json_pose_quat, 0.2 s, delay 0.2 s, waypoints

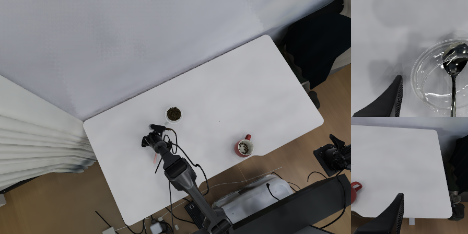R 97 -313 369, 78 -3 -62, 1 -100 6, 100. L 442 389 16, -2 0 -100, -59 -80 1, 100. Camera 244 365 1425, 20 -9 -98, -46 -89 -1
{"right": {"position": [0.097, -0.313, 0.369], "rotation": [0.023, 0.901, 0.017, 0.433], "gripper": 0.100}, "left": {"position": [0.442, 0.389, 0.016], "rotation": [0.003, 0.950, -0.313, -0.012], "gripper": 0.100}}

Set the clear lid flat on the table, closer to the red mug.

{"left": {"position": [0.442, 0.386, 0.016], "rotation": [0.003, 0.949, -0.314, -0.013]}}
